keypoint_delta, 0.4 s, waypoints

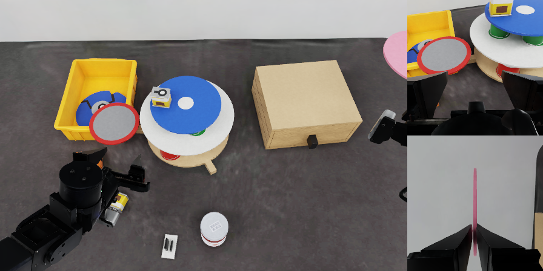R 387 426 361, 25 1 97, 0 100 -1, 4. L -177 596 310, 17 46 87, 98 4 -21, 72. Camera 734, -1 86 51, 100 1 0

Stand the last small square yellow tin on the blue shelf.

R500500500500505500500496500 L456561449512553446507560464
